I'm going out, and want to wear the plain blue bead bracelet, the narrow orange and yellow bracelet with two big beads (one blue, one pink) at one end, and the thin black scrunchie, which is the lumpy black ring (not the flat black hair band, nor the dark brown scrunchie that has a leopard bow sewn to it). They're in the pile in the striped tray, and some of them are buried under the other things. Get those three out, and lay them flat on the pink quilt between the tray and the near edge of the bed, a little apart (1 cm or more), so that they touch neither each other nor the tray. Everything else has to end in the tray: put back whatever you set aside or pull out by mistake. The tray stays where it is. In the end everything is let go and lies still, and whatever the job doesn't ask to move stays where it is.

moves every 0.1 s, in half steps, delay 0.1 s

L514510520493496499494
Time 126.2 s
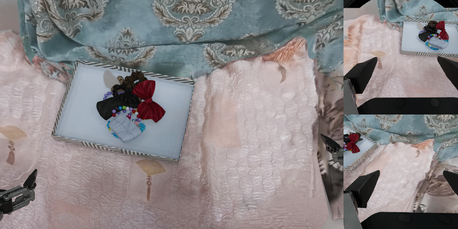C565 R582699339466561571590500543099e638654198 L421703318510563577599495491099e405658170

L525522539488494499494
L545530567481492498485e422498625
L555542585474486497489e393468678
L554544592472486502481
L556548595470486501487
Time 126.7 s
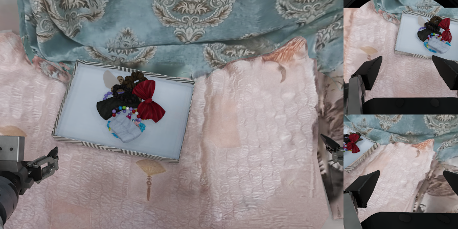C565 R582699339466561571590500543099e638654198 L430711333505575566600491502082e393659197

L559548603471486498481e495500710
L554548607470486501487e522500704
L549546605470484501481
L547546601471484500486
L547550600471482500481
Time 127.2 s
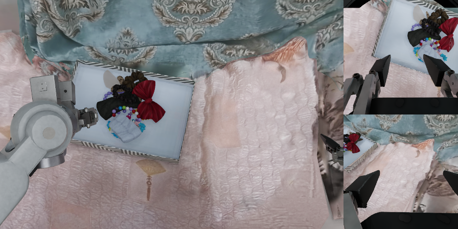C565 R582699339466561571590500543099e638654198 L449726360501592540598491519051e399660250

L544550599471482500487
L534546588473484499484e585452635
L520542577476484500489e582438618
L506530559484486503490
L500520542488490503495
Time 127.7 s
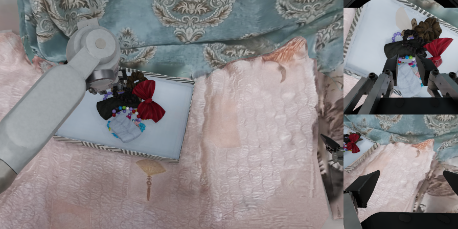C565 R582699339466561571590500543099e638654198 L461736379500598520595494531030e418654280

L495512518492494502500e524468533
L489500510
L493500503
hold
hold
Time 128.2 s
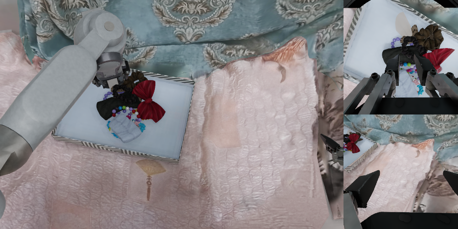C565 R582699339466561571590500543099e638654198 L461738382498599516594497534027e425649287

hold
L499528507501508502500
L495556513500518504500
L485566509498518505500e526456532
L477546513500508504500
L479536512
L493536508
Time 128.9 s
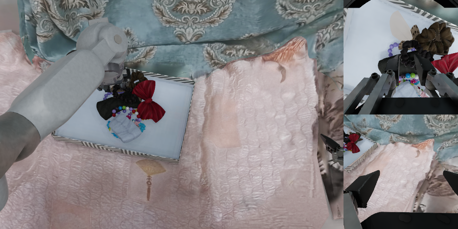C565 R582699339466561571590500543099e638654198 L461750386498599517597498524027e429643292

L495542503e532504512
L492526502498498501473e520496510
L488504503500500504473
L494496505501500502484
L500498500500500500494
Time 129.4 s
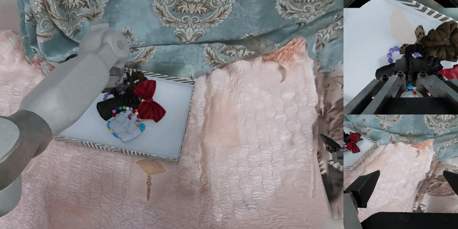C565 R582699339466561571590500543099e638654198 L460756386497599516597498524008e433644293

L500500500500500500494
L500500500500500500494
L487480495
L474460492
L476444491
L491442486
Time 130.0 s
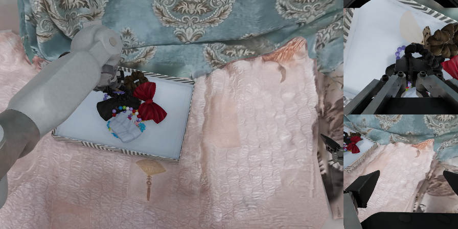C565 R582699339466561571590500543099e638654198 L456751385497599516597499525007e428641292

L500444482e460450494
L498444481e463446495
L493466490
L500490496
L502502495
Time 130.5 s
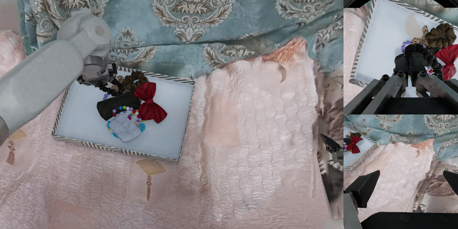C565 R582699339466561571590500543099e638654198 L454739382497599516597498525007e420632290

L501502497
hold
hold
L494504474
L488508450
L481512416499502498494
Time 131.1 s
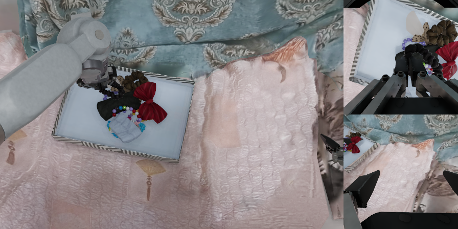C565 R582699339466561571590500543099e638654198 L453739379497599517597499525007e416632288

L484514395498502496494
L483518380e425484438
L490518379497504495494e432484435
L487514378497504495494
L482514381
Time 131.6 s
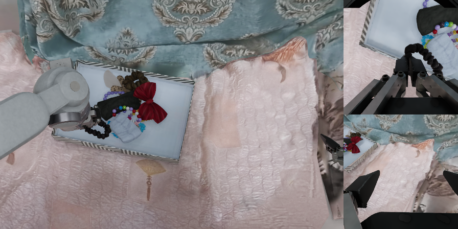C565 R582699339466561571590500543099e638654198 L445743353499599516597496526007e399629273

L490528388496504497494
L491540396496504495494
L494558430
L498572457
L499562478
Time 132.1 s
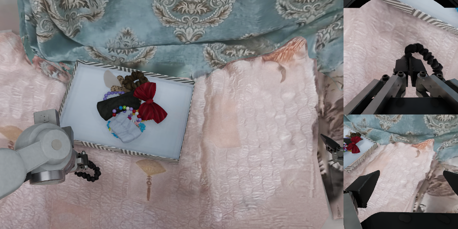C565 R582699339466561571590500543099e638654198 L441753331502599515597495524007e389631259

L495546489e506532495
L496532497e505526496
L501526497
L501514502500500500516
L498506501500500500516
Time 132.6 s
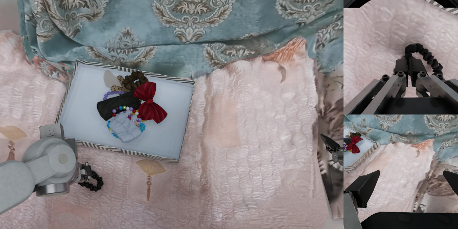C565 R582699339466561571590500543099e638654198 L441763329502599514597495524008e391636260

L499502498500500500513
hold
hold
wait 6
L500474500
L499448498
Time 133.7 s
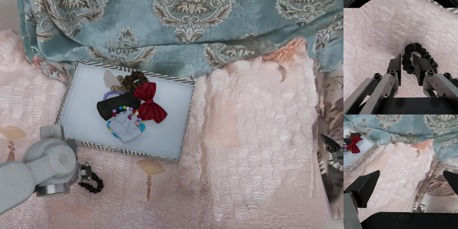C565 R582699339466561571590500543099e638654198 L441763328502599514597495524022e391636260

L512412512502498499500
L525392521502496499500
L556414553502480499516
L577448579500464500516e550526569
L587468592500460500524e570544584
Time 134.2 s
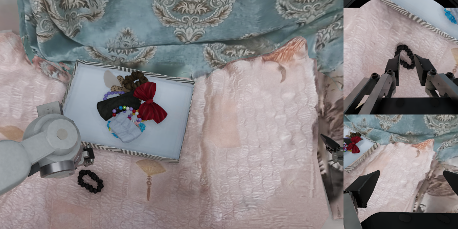C565 R582699339466561571590500543099e638654198 L447744334499599513593496536031e391631262

L578476592500458500516
L568482583500462500520
L558484577501466502513
L537488556499476503512
L528490542500484500507e543522526
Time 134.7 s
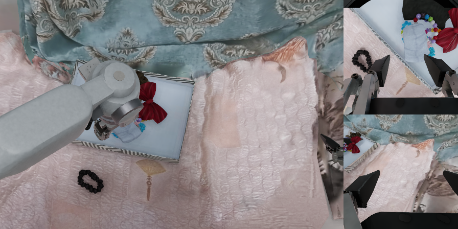C565 R582699339466561571590500543099e638654198 L465739353494599512577497564061e409639281

L507494525500490500500e519518509
L504500509
hold
hold
L504498500
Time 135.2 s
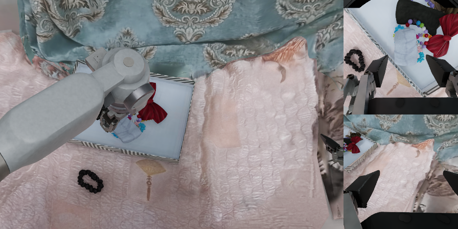C565 R582699339466561571590500543099e638654198 L467738357493599511573498568066e415641284

L504498500
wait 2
L500528504
L496558511
L490564507
L487548506
L490538507e511528495
L492538506e513530494
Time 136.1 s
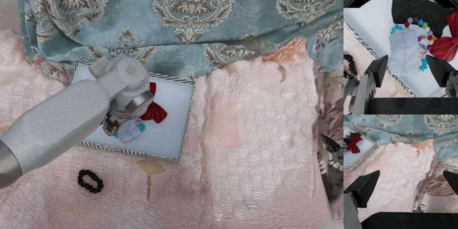C565 R582699339466561571590500543099e638654198 L467749359493599511573497568066e418646284

L495538504
L496520506500498500460
L496506502500498500460
L498500501500500500460
L498500501500500500460
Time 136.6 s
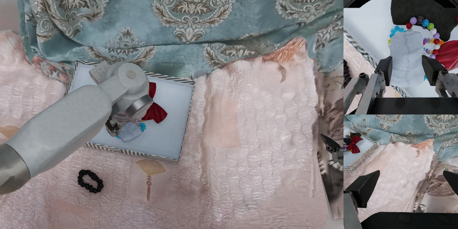C565 R582699339466561571590500543099e638654198 L466755360493599511573497568047e420650283

L498500501500500500460
L500500500500500500460
L494470505
L489440510
L492450515
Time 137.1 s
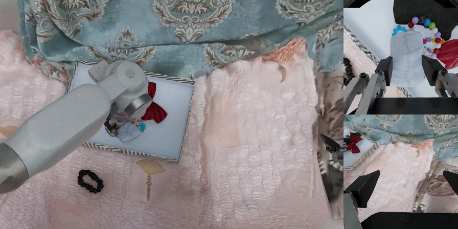C565 R582699339466561571590500543099e638654198 L465752360493599510573498569047e419649283

L502482508
hold
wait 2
L482504517505508502490
L467504538509516505490
L443504558513520509490
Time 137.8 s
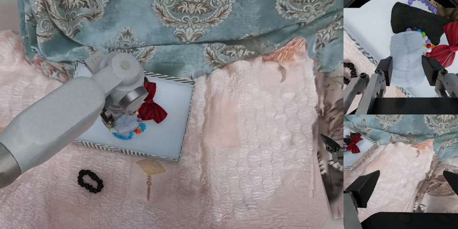C565 R582699339466561571590500543099e638654198 L463748364493599513576496565047e417646284

L435502574518522509490
L431504574518524509490
L430506572516524510490
L438512562512520507490e501508497
L446520554512516507490e505514497
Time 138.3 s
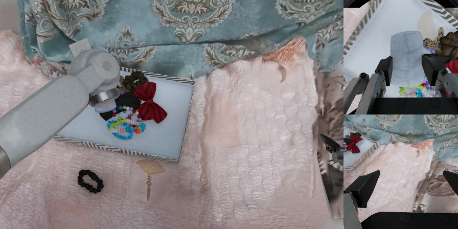C565 R582699339466561571590500543099e638654198 L450749381491595529589495545047e416644284

L464536537506508504490
L474548521
L481546516
L478544510
L486524507500498500514
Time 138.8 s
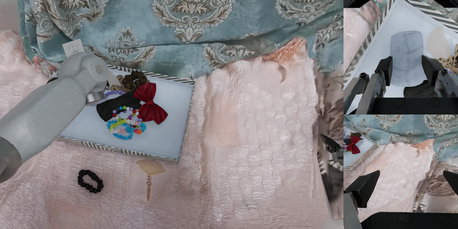C565 R582699339466561571590500543099e638654198 L444758389491594534592495539047e421648285

L489508501500498500514
L493502499500498500512
hold
hold
L496498502
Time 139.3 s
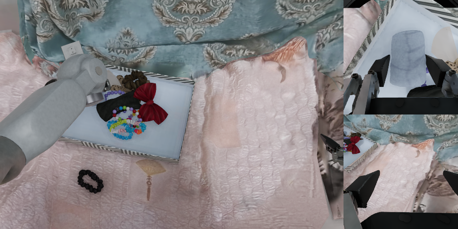C565 R582699339466561571590500543099e638654198 L442760389491594533591495540060e422649285

L496498502
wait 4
L499478498
L501454497
L518424492
L535410481
L568432462495496494488
L593460443491490491488
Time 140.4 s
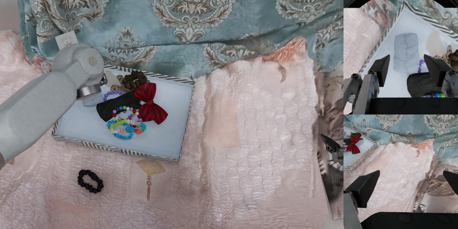C565 R582699339466561571590500543099e638654198 L445744384490595531589495545057e415644283

L604478434490490489483
L603484432490488489489
L597486433489488492484e514526498
L599484434489490492488e518528500
L587488441491490491486
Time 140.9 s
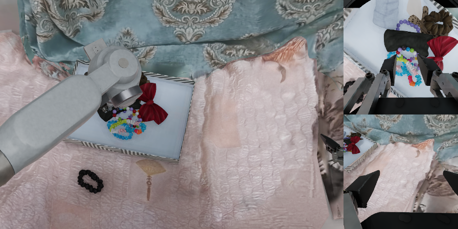C565 R582699339466561571590500543099e638654198 L465740369493597522583494556034e416646283

L574488450494492492492
L554492464496496495492
L541494474496498495500
L522498485e504488509
L509500496e499486507
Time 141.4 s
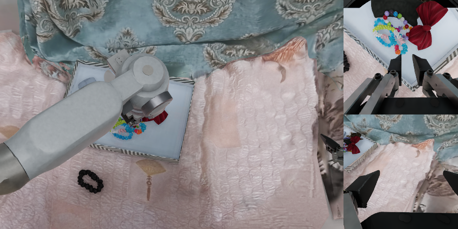C565 R582699339466561571590500543099e638654198 L479738359497599516579492561021e419649283

hold
hold
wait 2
L499528507501492502500
L496558511499484503500
L492570506497482504500
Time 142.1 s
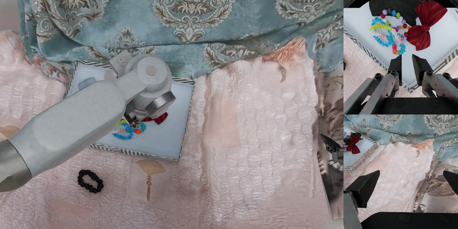C565 R582699339466561571590500543099e638654198 L480741360496599517576492564020e420648285

L487556506499488503500
L492544506
L494542505
L495538504
L494524501
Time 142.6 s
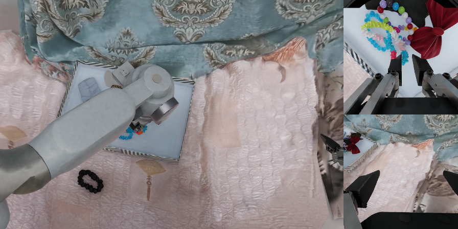C565 R582699339466561571590500543099e638654198 L479754362494599516572493569020e426653285

L495512498498500501480
L499504498498500501480e500492504
L501502497500500500490e500492504
L501502497500500500492
L501502497500502500492
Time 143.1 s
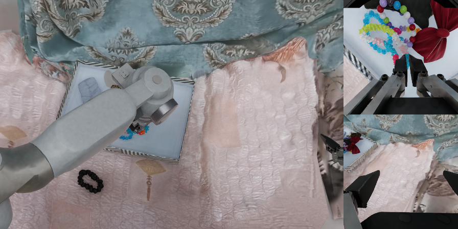C565 R582699339466561571590500543099e638654198 L478756362494599516572494570009e427653286

L499502498500502500493
L505478496
L508456494
L511464499
L507486501
hold
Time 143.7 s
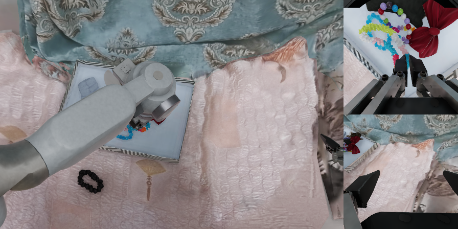C565 R582699339466561571590500543099e638654198 L479750362494599516572493569008e426651286

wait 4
L516504492
L534506484502500499493
L557510476504500498493
L564512472504502498493
L557518476
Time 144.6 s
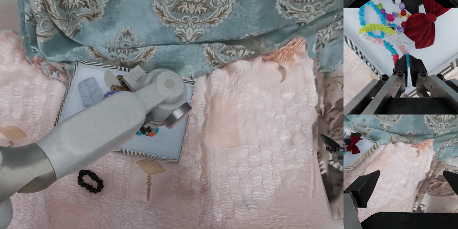C565 R582699339466561571590500543099e638654198 L486751359494598517571492570008e428653286

L543522480502502499493
L524528489
L513530494
L502518499501498502514e509498505
L500508500501498502512e505494506
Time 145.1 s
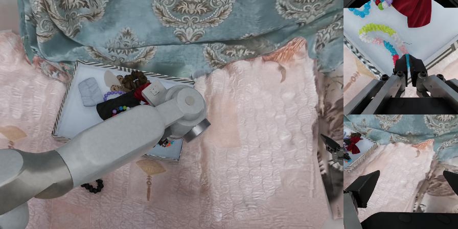C565 R582699339466561571590500543099e638654198 L495757355495598518572491569009e432657287

L499500503500502500509
L500498504
L498498505
L500498504
L500498504
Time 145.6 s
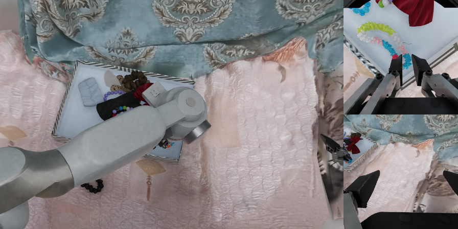C565 R582699339466561571590500543099e638654198 L494757355495598518572491569019e433656287

hold
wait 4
L502478499
L503456496
L480438500500504500500
L457434502498510501500
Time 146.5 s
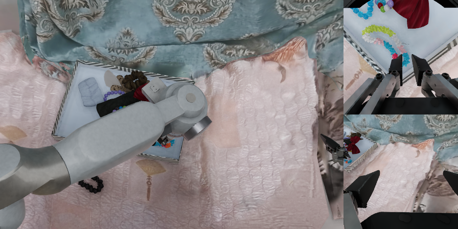C565 R582699339466561571590500543099e638654198 L494752355495598518573491568019e430653287

L424458511497518504500
L407484515495526503500
L393500512493526503500
L392500515494524505500
L407500515495520504500
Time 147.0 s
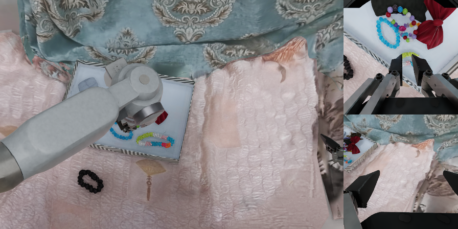C565 R582699339466561571590500543099e638654198 L473745358496599514585496552019e417645284

L420500513497516504500
L441500510497512504500
L457500507496510502500
L479500503
L487502501
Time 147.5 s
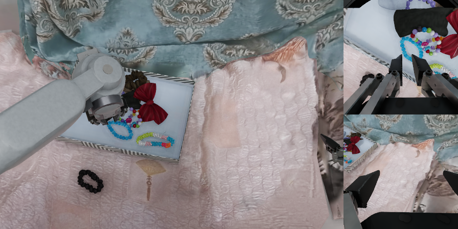C565 R582699339466561571590500543099e638654198 L459745360496599512591498541019e411641281

hold
hold
L496530502501494502500
L494560507501488502500
L492570502498486501500
L488554503498492501505
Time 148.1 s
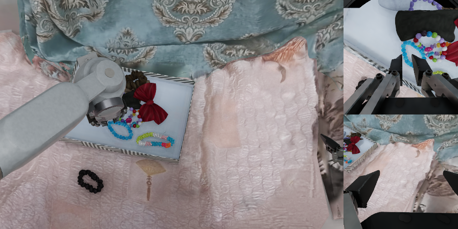C565 R582699339466561571590500543099e638654198 L458752362496599512589498545019e413644281

L489542505
L493540503
L494540501
L496524500500500500477
L495510498500500500477
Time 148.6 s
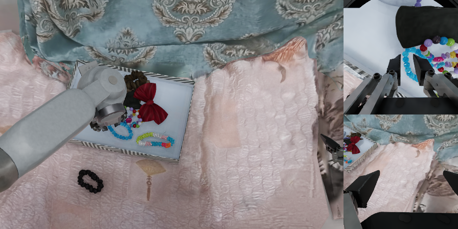C565 R582699339466561571590500543099e638654198 L457761363495599512588499547019e417648282

L498504496500498500487
L496504495498498501491
L496504495498500501491
L496504497500500500491
L493482486
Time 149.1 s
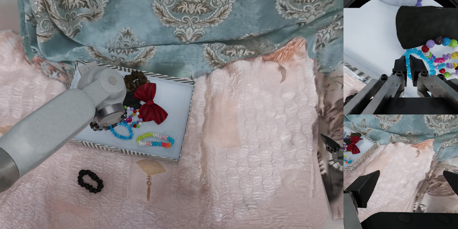C565 R582699339466561571590500543099e638654198 L457762363496599512588498547010e417648282

L489460476
L494444483
L504438489
L503438492
L501438493
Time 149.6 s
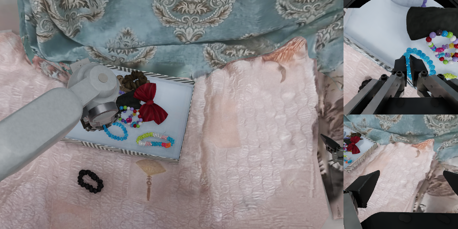C565 R582699339466561571590500543099e638654198 L454751359495599512588499547010e410644279

L501464497e487496491
L504488498e497508495
L502504495
L500502496
hold
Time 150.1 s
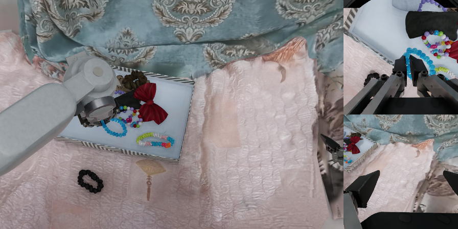C565 R582699339466561571590500543099e638654198 L455745359496599512588498547010e407642277

hold
L505502473501500497492
L511504448501500493492
L524506414501500488492
L535506395501502484492
L539518389502504481492
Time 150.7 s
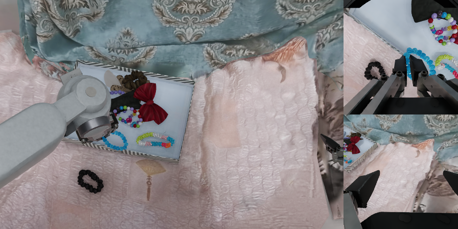C565 R582699339466561571590500543099e638654198 L456745347501599513587493548010e401643270

L537526394503502483492e458528420
L527552421500502491492e484540446
L524568451
L510560478
L499550487
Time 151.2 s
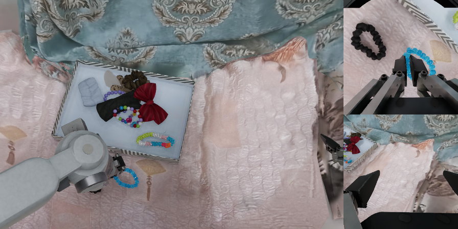C565 R582699339466561571590500543099e638654198 L463756329510598515587484546010e395649258

L498534496
L498528496
L499516498500500500516
L497508499500500500516
L499504498500500500513
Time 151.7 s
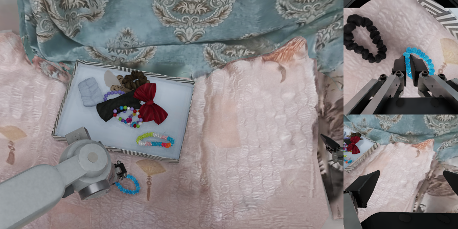C565 R582699339466561571590500543099e638654198 L463763328510598515587484547016e396652258

L498502496
L498502496
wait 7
L500478500
L499454498
L501420513
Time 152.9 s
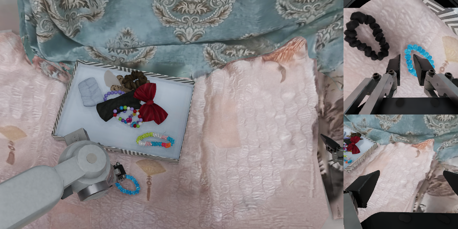C565 R582699339466561571590500543099e638654198 L462761326510598514587485547024e396651257

L505402520
L506422559512484501500
L507452591520468504500e525524521
L509478604520464504500e542540533
L504490608518464505500
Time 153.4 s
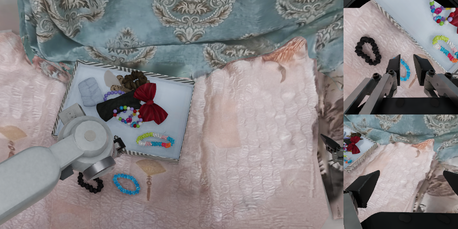C565 R582699339466561571590500543099e638654198 L463744340505597524579481558024e396649260

L497496597516468506495
L498494585515472504495
L495494564511478504495
L498494547508484503500
L495496527503492501500
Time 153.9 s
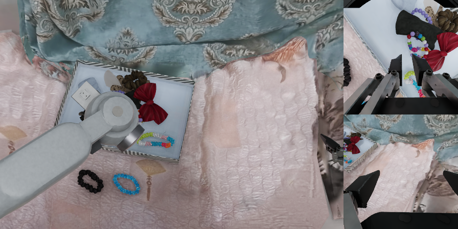C565 R582699339466561571590500543099e638654198 L463743360494593536564476573019e406654269

L496496511
L496496506
L499496503
L499496503
L499498503
L499496503
L501496502
L499496503
L500496504
L502496504
L501496502
L499496503
L497524517
L493552528
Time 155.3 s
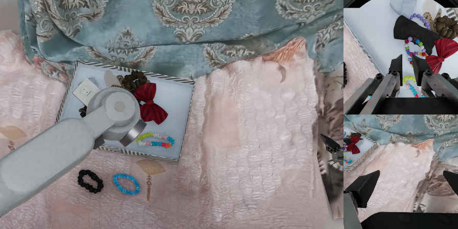C565 R582699339466561571590500543099e638654198 L462743363493593537563475574019e408655271

L489560523
L488548517
L491536518
L493534514
L493536512
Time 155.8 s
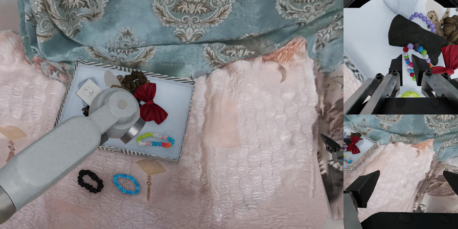C565 R582699339466561571590500543099e638654198 L461754368494593537563475574019e413659272

L495522509500500500482e514516498
L495508504501500502482e506512495
L498500501500498500491
L500500500500498500492
L500500500500500500492
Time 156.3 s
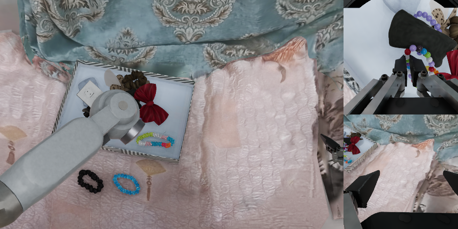C565 R582699339466561571590500543099e638654198 L460758369493593537563475574009e415661272

L500500500500500500492
L492486493
L483472483
L484460490
L493450499
